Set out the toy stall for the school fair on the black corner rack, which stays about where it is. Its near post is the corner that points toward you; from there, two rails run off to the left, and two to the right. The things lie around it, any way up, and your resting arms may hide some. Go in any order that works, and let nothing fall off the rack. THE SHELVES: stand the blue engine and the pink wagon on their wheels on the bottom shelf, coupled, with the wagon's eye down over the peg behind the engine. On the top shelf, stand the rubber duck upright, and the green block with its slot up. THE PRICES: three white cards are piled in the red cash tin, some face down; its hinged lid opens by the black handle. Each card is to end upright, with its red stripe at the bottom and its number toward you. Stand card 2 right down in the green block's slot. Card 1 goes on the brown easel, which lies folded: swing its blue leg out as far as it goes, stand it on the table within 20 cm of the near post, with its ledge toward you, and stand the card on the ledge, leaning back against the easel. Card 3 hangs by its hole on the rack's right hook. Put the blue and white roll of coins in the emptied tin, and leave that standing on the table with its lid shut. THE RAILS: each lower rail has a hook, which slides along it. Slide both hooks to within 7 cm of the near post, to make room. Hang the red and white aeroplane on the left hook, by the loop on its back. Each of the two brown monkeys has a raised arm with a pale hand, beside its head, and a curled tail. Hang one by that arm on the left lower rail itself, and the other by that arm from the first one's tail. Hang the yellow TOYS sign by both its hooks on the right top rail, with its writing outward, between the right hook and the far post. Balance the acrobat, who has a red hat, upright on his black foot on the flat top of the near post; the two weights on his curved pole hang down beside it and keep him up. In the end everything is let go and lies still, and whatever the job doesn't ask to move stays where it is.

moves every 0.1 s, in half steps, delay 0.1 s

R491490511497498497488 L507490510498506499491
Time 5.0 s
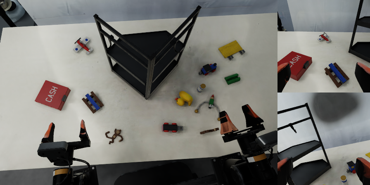C572 R580653288472501596590535526100 L441669280491524597600502509100

R482482524496496495488 L517480522496510499491
R467468543498492492481 L525468534497514497486
R456456555499488490486 L529452541501516498490
R463462544503490491493 L522456533503512497495
R459464546505488488486 L531454541505514496487
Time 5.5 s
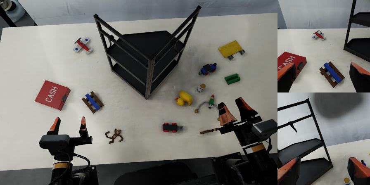C572 R575649296468507594590533528075 L445667285499530595600502501082

R453470552506486486487 L542456548505518494488
R448470557506484486493 L548452555505522494494
R442468557511480486487 L558448554509522495490
R436470557513476488488 L564448554511524495490
R434472557513474488494 L570450554513526494495
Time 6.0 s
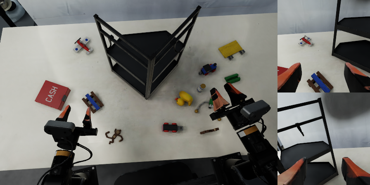C572 R565645307459508591589525538051 L454661294514530594599500486061

R454478541512482490500 L551458539511518495500
R455482537512482492490 L556458533513518494492
R453486539512480492490 L566458532512522492492
R447486547516474489495 L579456535514526492500
R460486533512480490500 L560460526512520492500
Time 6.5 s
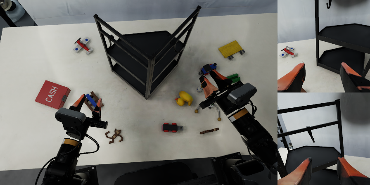C572 R555642317447506584584515552041 L467656301529525592596499471054

R461490530512478492492 L563462521515520493491
R462490532512478492492 L573462520515524493491
R455492538514474492500 L586460522517526493500
R466492525510480493500 L564462518515520493500
R470496524511478495493 L567462515517520493492
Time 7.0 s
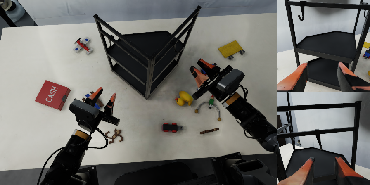C572 R547641323435503576576506565033 L481652304543518588590499456045

R469498528511476495493 L574466516514522492492
R466498533511474495500 L584460515518524490495
R473498523509480495500 L566466512514520492500
R486498510505488496500 L557468508514516492491
R495500504 L550472508510514493492
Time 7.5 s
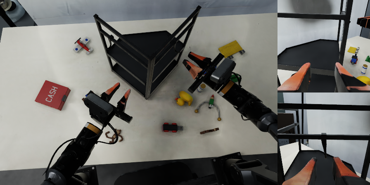C572 R541641328425502566566499575027 L493649306555511583583501444032

L550474506510514493500
L542474506511512495500
L537476504509512495500
L530478503508510493500
L528478504507508494500
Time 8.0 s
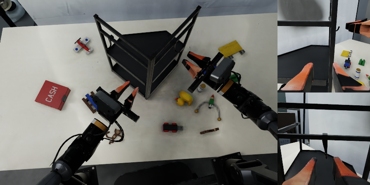C572 R541641329425502566566499575027 L500648307562507578578502438029

L528480504507508494500
L526480505507506494500
L526480503507506494500
L520482502505506494500
L512482505505502496500
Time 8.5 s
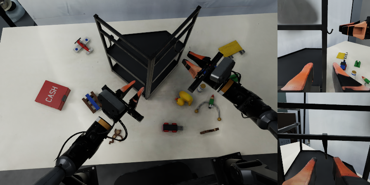C572 R541641329425502566566499576027 L504647307565504576576502435029

L507484504
L506484505
L506484505
L504484505
L503488503
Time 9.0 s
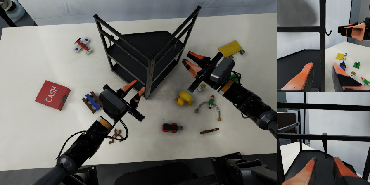C572 R541641329425502566566499576027 L505646307565503576576502435029

L502492501
hold
hold
hold
hold
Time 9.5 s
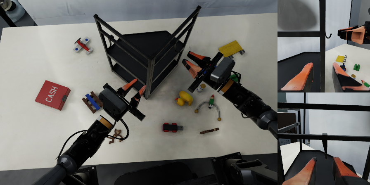C572 R541641329425502566566499576027 L506645307565502576576502435029

hold
R486498510 L510496514
R471498523498500501500 L523490527498500499500
R462498532 L529492535
R458500535 L529498535
R459502537 L524504530
R459502537 L520506525
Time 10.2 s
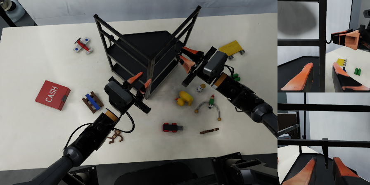C572 R534641334424501565565500576027 L511643313565501576576501435029

R472504525 L520506523
R487504512 L519506521
R495504504 L513506515
L504506507
L501506502499500502478
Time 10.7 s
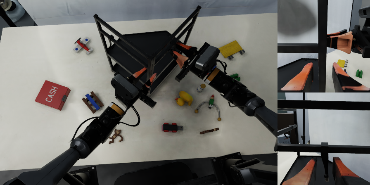C572 R531641337424502565565500576027 L514643317565501576576501435029

L500506500501500502478
L500506500499500502490
L500504500
L500504500
L500504500
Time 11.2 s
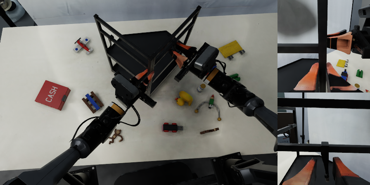C572 R531641338425502566566500575027 L514643317565501576576502435010

R491498490 L500504500
R484498480 L500504500
R471498465 L500504500
R468498457 L500504500
R473498460 L500504500
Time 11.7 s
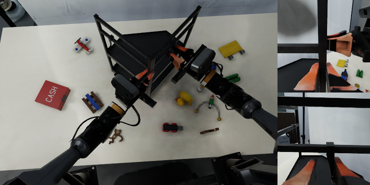C572 R527642335425503566567500575027 L514643317565501576576502435010

R476498461
R477498465
R483498470
R486498473
R486498475
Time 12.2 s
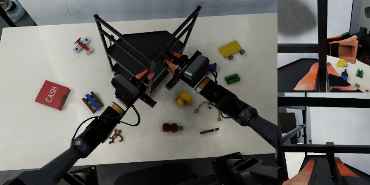C572 R523642330426503567567500575027 L514643317565501576576502435010

R486498475
R486498475
R486496475
R486496473
R489498476
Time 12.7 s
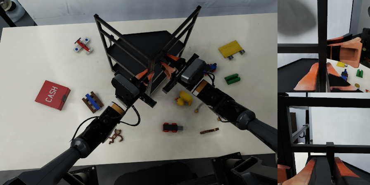C572 R521642327426503567567500574027 L514643317565501576576502435010

R492498481
R496496487
R498496488
R498496488
R498498488
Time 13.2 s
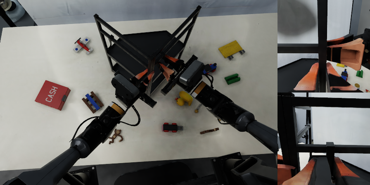C572 R520642326426503567567500574027 L514643317565501576576502435010

R499498490
R498498492
R499498496
hold
hold
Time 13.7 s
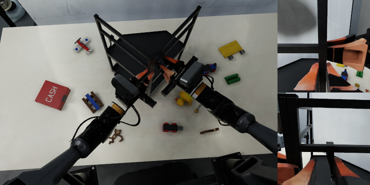C572 R520641325425503566566500575027 L514643317565501576576502435010

L498502501500500500519
L498502501500500500519
L498498501501500498512
L500488500505500494500
L500484500505500494500
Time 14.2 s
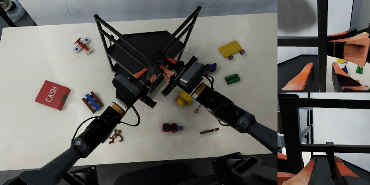C572 R520641325425503566566500575027 L514645317565505576576502435028

L500486500505500496500
R516498491499498502500 L481490479
R531498484 L462492457
R539500478 L446492445
R543500477 L438488447
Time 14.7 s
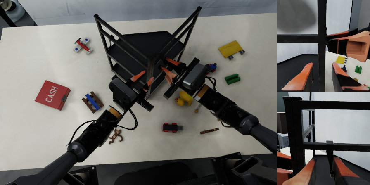C572 R523641322423502564564500577027 L510645312566503575575502434028

R537504478 L433486487504498499500
R531506478 L432486523
R525506484 L443486534504498499500
R511510482500506500506 L444484538
R498514478500506500506 L442482544
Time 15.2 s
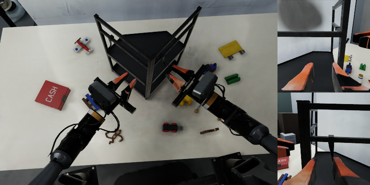C572 R528642316423502564564500577029 L496644314564502577577502436028

R491516476500506500500 L440484549
R494510487501506502500 L460486533
R494508493499506502506 L468488526
R490506495499506502506 L470488524500504500500
R490508495 L466488527
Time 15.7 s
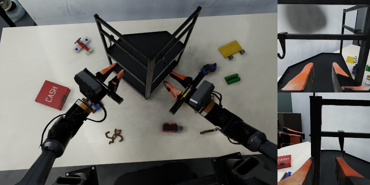C572 R525643311423501564564500577037 L487643321565502576576501435028

R491510498 L470488524
R494510502 L477490520
R495512504 L480490516
R495514504 L481490514
R497516503 L481490514
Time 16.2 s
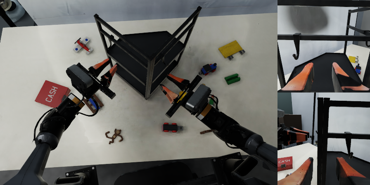C572 R522643309424500565565500576038 L482642324566502575575501434028

R497516505 L483490513502500501500
R497516505 L484490515
R498514507 L487492512
R500514508 L492492509
R501514510 L495492506
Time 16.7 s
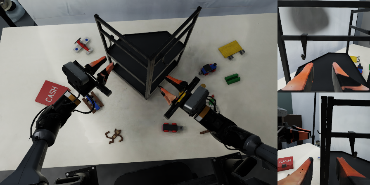C572 R521644308424499565565500576038 L479642326566502575575501434028

R503514510 L495492506
R503514510 L495492506
R503512510 L495492506
R502510508 L497492505
R501506504 L499496502
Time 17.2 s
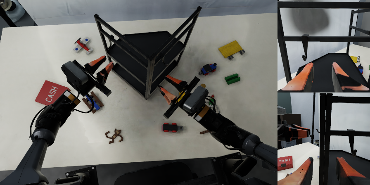C572 R521645309425501566566500575038 L479641326566502575575502434028

R501504502
hold
hold
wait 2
R484502511499498496500 L486496517
R468500520 L474492531
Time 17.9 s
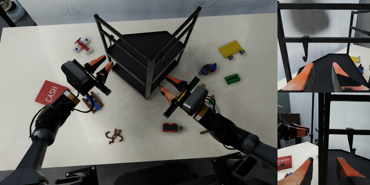C572 R521646309425501566566500575038 L478641327566502575575502434028

R460498527 L473488542
R461494529 L480488544
R469494528 L506494542
R472492525 L525498543
R473492523 L538502543
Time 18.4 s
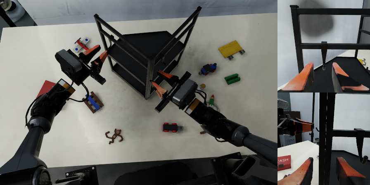C572 R514646315424503565565500576038 L475639336565501576576501435028

R475492522 L543502546
R484494515 L528502531
R492494509 L515502516
R497492503501502502476 L506502507
R497492503501502502476 L505500503
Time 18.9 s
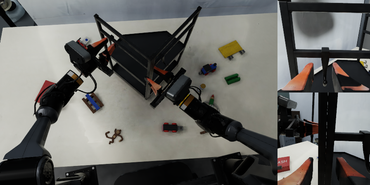C572 R511647317425503566566500576026 L480639342565501576576500435028

R497492503501500502487 L504500501
R499492502501500502493 L504502501
R499492502501500502493
R498494501502500501493
R498494501 L510498491
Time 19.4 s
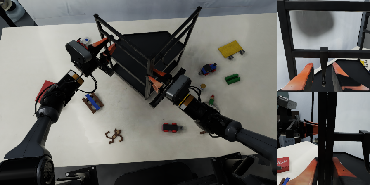C572 R511646317425503566566500575021 L481639342565502576576501435028

R498494501 L520498482
R500494500 L534500469
R500494500 L544500458
R500496500 L552498449
R500496500 L560498442
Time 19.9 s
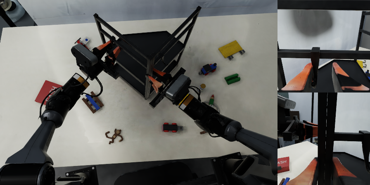C572 R511646317425503566566500575021 L487640338564502577577501436028

R500496500 L562498442
R500496500 L557498445
R500496500 L545498455
R500496500 L539498461
L533496465
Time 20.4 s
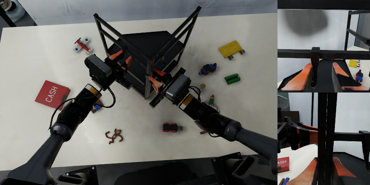C572 R511646317425503566566500575021 L496640330564503577577501436028

R500496500 L525496472
L524496474
L522496475
L522496475
L520496475
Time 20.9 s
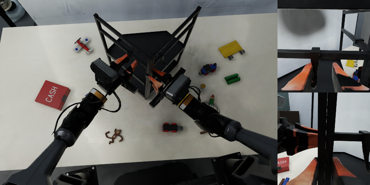C572 R511646317425503566566500575021 L500640327564503577577501436028

L520496475
L520496475502504499500
L516496478
L511496482
L508496485
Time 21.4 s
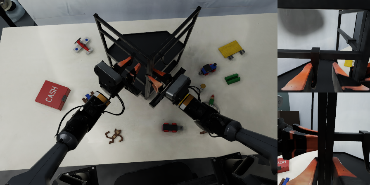C572 R511646317425503566566500575021 L502640325564503577577501436028

L507496488
L507496488
L505496488
L504496493
L503496495
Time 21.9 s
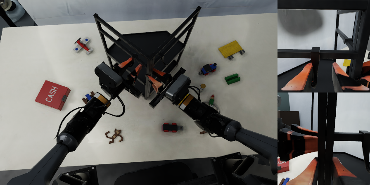C572 R511646317425503566566500575021 L503640324565503576576501435028

L501496498
L501496498
hold
hold
hold
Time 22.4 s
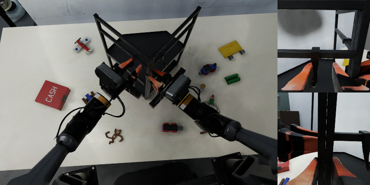C572 R511646317425503566566500575021 L503640323565503576576501435028

R499498498500500500517
R499498498500500500517
R500502500498500499511
R502518499494500495500
R502522499492500494500
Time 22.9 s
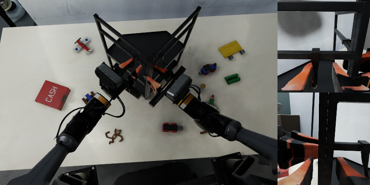C572 R510643318425499566566499575038 L503639323565502576576502435028

R502522499492500494500
R519520486494500495500 L484502490
R532514474 L474502483
R536508468 L468502478
R533502471 L469504480
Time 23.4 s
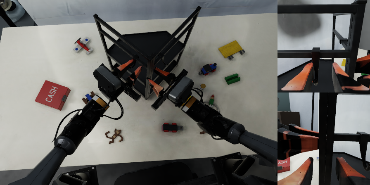C572 R514646314425503566566500575038 L501638320567501575575503433028

R529500479 L473506485
R526500484 L474510491
R521500487 L477510494496496499500
R519500488 L477510494496496499500
R517498489 L478510496496496499500
